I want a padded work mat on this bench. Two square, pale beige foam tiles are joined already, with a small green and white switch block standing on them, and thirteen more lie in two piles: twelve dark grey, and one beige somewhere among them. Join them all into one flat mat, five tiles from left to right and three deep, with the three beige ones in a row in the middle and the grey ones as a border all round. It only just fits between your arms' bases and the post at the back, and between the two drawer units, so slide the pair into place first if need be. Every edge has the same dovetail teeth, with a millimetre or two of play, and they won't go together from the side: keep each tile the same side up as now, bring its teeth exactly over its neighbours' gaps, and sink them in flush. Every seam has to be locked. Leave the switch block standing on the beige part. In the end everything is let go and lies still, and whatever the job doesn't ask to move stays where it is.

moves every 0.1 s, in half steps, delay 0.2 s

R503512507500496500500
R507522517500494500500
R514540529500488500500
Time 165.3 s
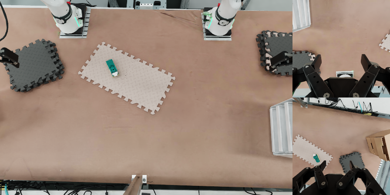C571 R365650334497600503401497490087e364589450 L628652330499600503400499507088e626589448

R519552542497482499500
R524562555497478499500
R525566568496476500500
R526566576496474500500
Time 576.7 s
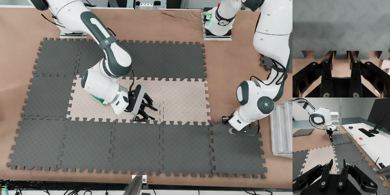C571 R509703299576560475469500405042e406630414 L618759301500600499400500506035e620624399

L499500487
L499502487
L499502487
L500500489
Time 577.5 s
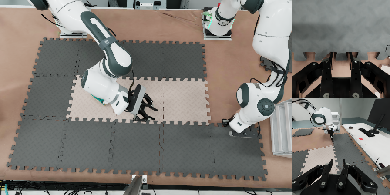C571 R509703299576560475469500405042e406630414 L618759297500600497400500506035e620626397

hold
L500496506504498500505
L500492511504498500505
L500472511504498500507
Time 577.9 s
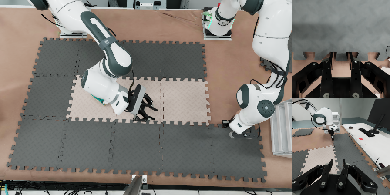C571 R509703299576560475469500405042e406630414 L618759295500600497400500506035e620627397

L500454511
L501420513
L501392513
L500406517
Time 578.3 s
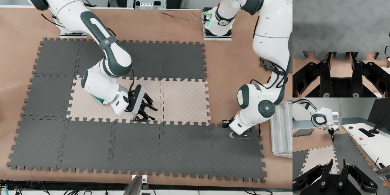C571 R509703299576560475469500405042e406630414 L618757295500600497400500506042e620627397

L500430522
L499464524
L500486526
L498496529
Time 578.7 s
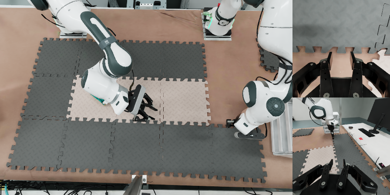C571 R509703299576560475469500405042e406630414 L618746293500600497400500505042e620622400

L498496527
L498492522
L498488516
L500486511
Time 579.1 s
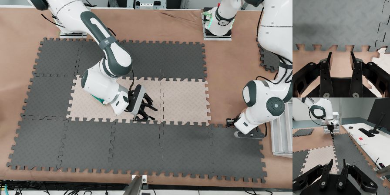C571 R509703299576560475469500405042e405630414 L618746295500600498400500505042e620621401

L500488506
L501494504
hold
L499506498
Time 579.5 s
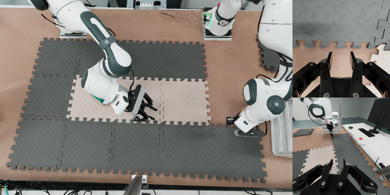C571 R509703299576560475469500405042e405630414 L618744297500600499400500505042e620620402

L500506496
L500506494
L500504494
L500504494
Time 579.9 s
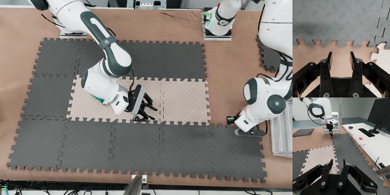C571 R509703299576560475469500405042e406630414 L618744298500600499400500505042e620619402

L500504494
L500504494
L500504494
R500500522501508502500 L504482499
R501502545501518502500 L507460506
R505502573501520502500 L523456530
R509500598503518501500 L537456554
R511498610504506500500 L550466583
R507496611504496500500 L557474600498502501500
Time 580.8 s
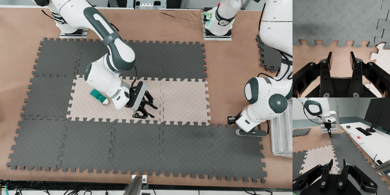C571 R510704303573561469462499408042e407626418 L620742297500600498400500504042e620618403

R506496607503482501500 L558482604496504501500
R506496601500472500500 L559484606494506502500
R512496601500468500500 L556486605496508501500
R516496601501464497500 L556484603494510502500
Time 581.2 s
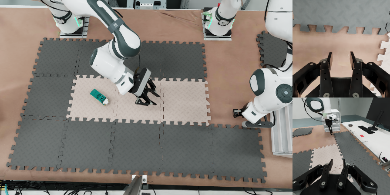C571 R512704319572563471463500407042e406618425 L628740308501600499400501503042e623611410

R523496601503468497500 L554484599494510502500
R526494599501472497500 L553484597494512502500
R529492596501478497500 L553484597494512502500
R531492595501482497500 L555482596494514502500
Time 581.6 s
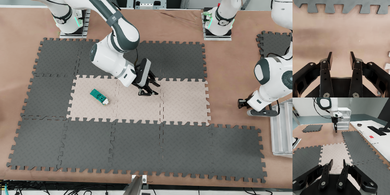C571 R514705333574565482477500403042e404613428 L636740321501600498400501506042e626604417

R525492570501486497500 L555482595494514502500
R517492543499492496500 L555482595494516502500
R509490518499494496500 L554482593493516503500
R506490504498496494500 L553482591493516503500
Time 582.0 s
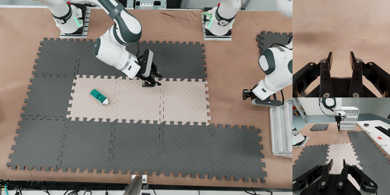C571 R517706345574566488484501401042e403610431 L645740333501600498401501512042e629599424

R507492502498498494500 L553482591493518503500
R507492502 L552482589493518503500
R506492500 L552480589493520503500
R504492500 L554480586493520505500
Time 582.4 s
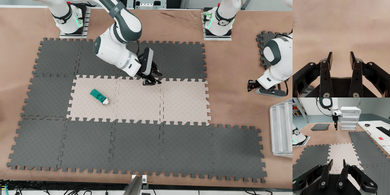C571 R518705346575566489485500401042e403609432 L655740345501600497402501520042e632595431

R504494499 L553482585491522506500
R504496499 L552482583491522506500
L552482583491524504500
L552482583491524504500
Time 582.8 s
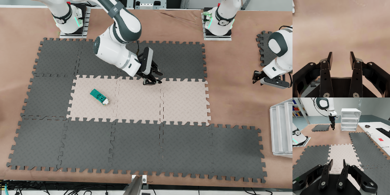C571 R518704346576564489485500401042e402609432 L664740357500600497405500530042e634593437

L551482581491524504500
L551482581491524504500
L551482579491522504500
L549482580491520504500
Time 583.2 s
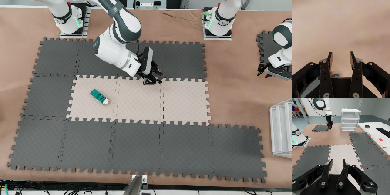C571 R518704347576564489486500401042e402609432 L674740369498600497409500542042e636591443

L548482578489516504500
L548482578489514504500
L546482579489512504500
L547482580490508502500
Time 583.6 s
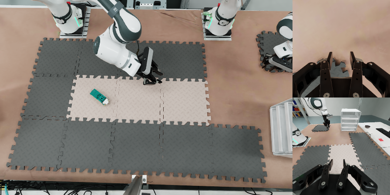C571 R518704347576564489486500401042e402609432 L683740381497600497414499551042e638590448

L544482579490504502500
L542482580490502502500
L541482581490498502500
L541482583490496502500
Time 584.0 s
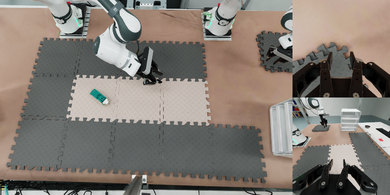C571 R518704347576564489486500401042e402609432 L692740393495600496416498554042e639589453

L539482583490490502500
L538482584490486502500
L536482585489480500500
L533482584491476499500
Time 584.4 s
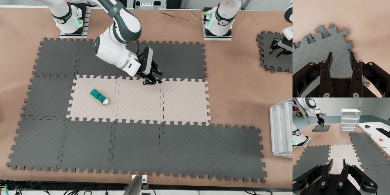C571 R518704347576564489486500401042e402609432 L699740405495600495414498551042e640588457

L531482584491470499500
L532482586491466499500
L532482586490460497500
L532482586492456497500
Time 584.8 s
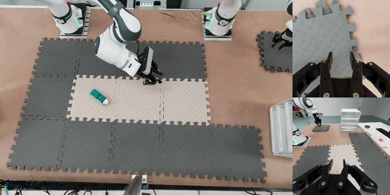C571 R518704346576564489485500401042e402609432 L706740418495600493408498538042e640588462

L531484584492456497500
L533488584492456497500
L534494581491460495500
L536502580491462495500
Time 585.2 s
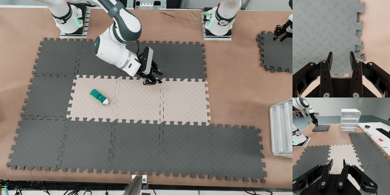C571 R518704346576564489485500401042e402609432 L711740432496600491402497518042e640588466

L523502553492474497500
L523514542494482496500
L524522538496490495500
L528530538499492496500
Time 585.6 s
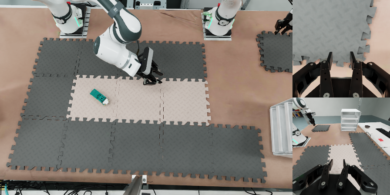C571 R518704346576564489485500401042e402609432 L716740444498599489400498501042e641588468

L525528535
L527526530
L529522523
L530520521
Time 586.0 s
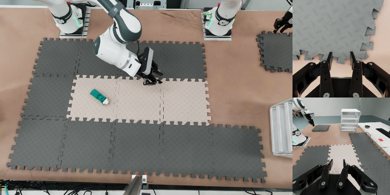C571 R519704346576564489485500401042e402609431 L717743448499599487400498497042e644589466

L527518519
L526518518
L524516516
L524516516
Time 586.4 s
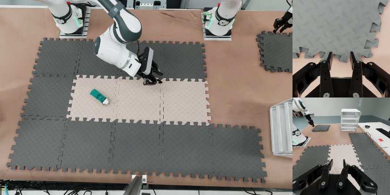C571 R519704346576564489485500401042e402609431 L719746451499599487400498497042e648590462

L523514515
L520512512
L516508509
L515504505
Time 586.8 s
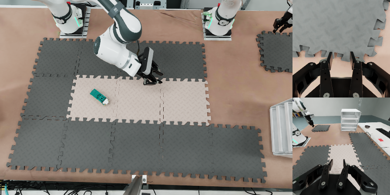C571 R519704346576564489485500401042e402609431 L721748453499599488400498497042e650591459

L514502503
L514502503
L512502504
L510502504
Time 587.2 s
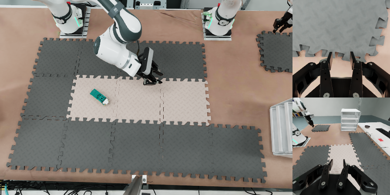C571 R519704346576564489485500401042e402609432 L721748453499599488400498497042e651591458

L506502504
L503502501
hold
hold
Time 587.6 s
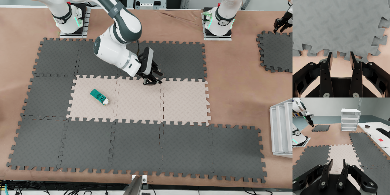C571 R519704346576564489485500401042e402609432 L723749454500599488400500497042e652592457

hold
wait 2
L510502504498512501500
L519506510498524501500
L530510516498536501500
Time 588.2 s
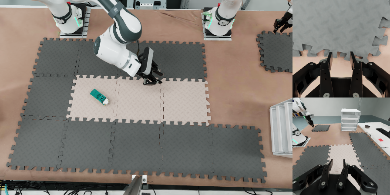C571 R519704346576564489485500401042e402609432 L723749454500599488400500497042e652592457

L533514517499540503500
L524514512500530504500
L512520504500518504500
L503526497500508504500
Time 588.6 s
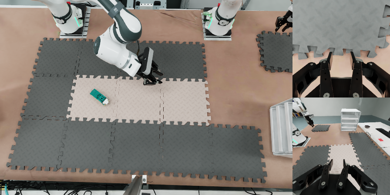C571 R519704346576564489485500401042e402609432 L727749456500599487401502514042e655593455

L495524493500504504500
L494522496
L497518499
L500514500
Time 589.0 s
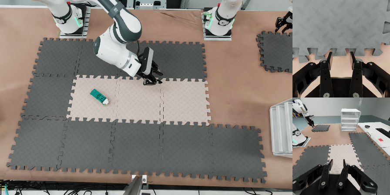C571 R519704346576564489485500401042e402609432 L728753456499599488402501519042e659595453

L501512502
L501510502
L500508500
L502508499
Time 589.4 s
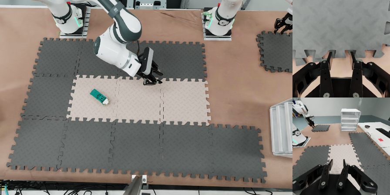C571 R519704346576564489485500401042e402609432 L728755456498599488402500519042e661596451

L502508499
L503506501
L501506502
L501504504
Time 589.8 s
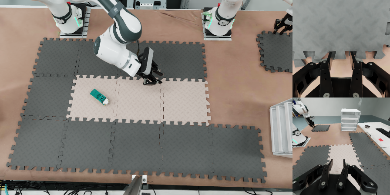C571 R519704346576564489485500401042e402609432 L728756456498599488402500519042e662597450

hold
hold
hold
hold
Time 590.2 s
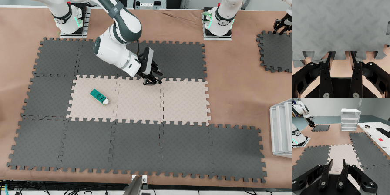C571 R519704346576564489485500401042e402609432 L728757456498599488402500519042e663598450

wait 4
L500500500500500500460
L500500500500500500460
L500500500500500500460
L500500500500500500474
L500500500500500500474
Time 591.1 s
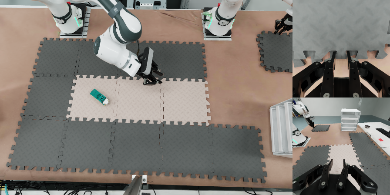C571 R519704346576564489485500401042e402609432 L728757456498599488402500519026e663598450

L500500500500500500475
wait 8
L497478497500502500490
L496454495
L476446477500514500490
L454440456498524501490
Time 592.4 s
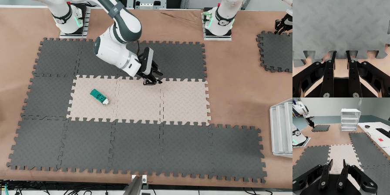C571 R519704346576564489485500401042e402609432 L728757457498599488402500520025e662597450

L425448431494532502490
L406458419493536503490
L397466418493536503490
L398468422494536502490
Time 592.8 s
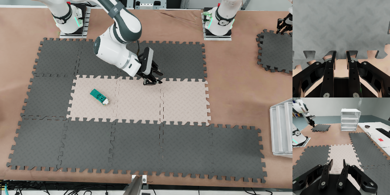C571 R519704346576564489485500401042e402609432 L726752452497600491405500532025e657595452

L405470424496536501490
L409470422496536500490
L411472421496534500490
L411472421495534498490
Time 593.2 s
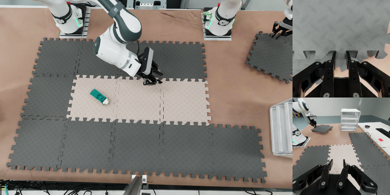C571 R519704346576564489485500401042e402609432 L715750442493599491413498550025e650591456

L411474421495532498490
L412474423495532498490
L413474422496530500490
L414474424497530499490
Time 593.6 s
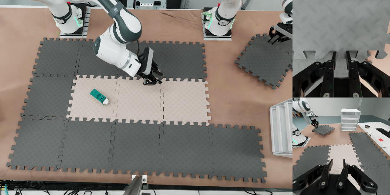C571 R519704346576564489485500401042e402609432 L705749431491599492424499565025e645589458

L416474424497528499490
L415474426497528499490
L416476428497526499490
L416476430497524499490
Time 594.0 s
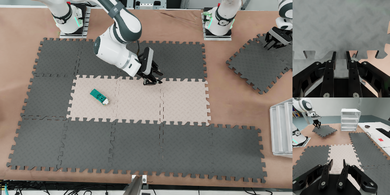C571 R519704346576564489485500401042e402609432 L695747419490599493435499576025e641589459

L416476430497522499490
L415476432497518499490
L416476434498514501490
L414476435498508501490
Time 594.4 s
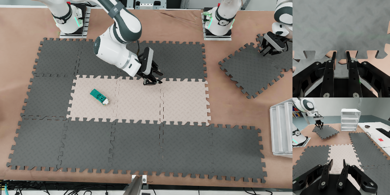C571 R519704346576564489485500401042e402609432 L686746408490599494445500584025e638588458

L413476438498500501490
L412474436498494501490
L413474438496486501490
L413474438496478501490
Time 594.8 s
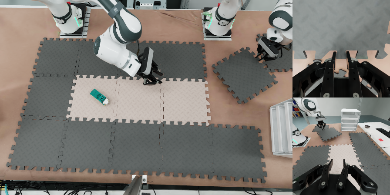C571 R519704346576564489485500401042e402609432 L675745398489599495450499587025e636588456

L414474440496468500490
L413474442496460500490
L416474450496452500490
L419474459496448501490
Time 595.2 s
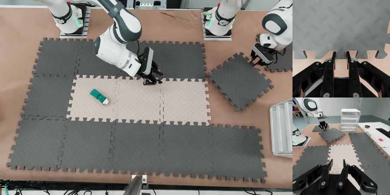C571 R519704346576564489485500401042e402609432 L664744389490599494442499581025e633588455

L427476469498446501490
L433476477498444501490
L436476480497444499490
L438476484497444499490
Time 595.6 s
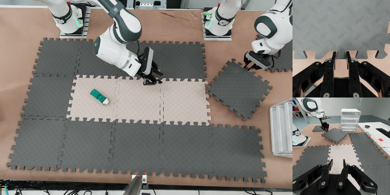C571 R519704346576564489485500401042e402609432 L653743381492599492423499564025e630588454

L438478484497444499490
L438478486499444498490
L438478484501446497490
L438478479502446495490
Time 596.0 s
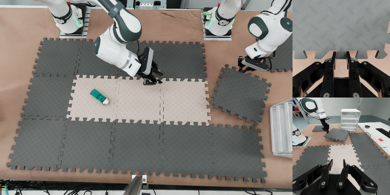C571 R519704346576564489485500401042e402609432 L643742376494599490408498540025e627588453

L440478472507456495490
L447478465509464496490
L458482469512474497490
L468494474514484499490
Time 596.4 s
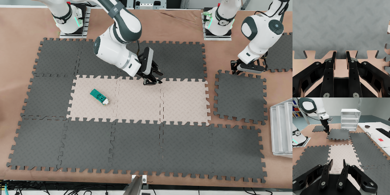C571 R519704346576564489485500401042e402609432 L632741372497599490401498516025e625588452

L477506479514492499490
L483514483514496499490
L486516486514498499490
L489514489514498499490
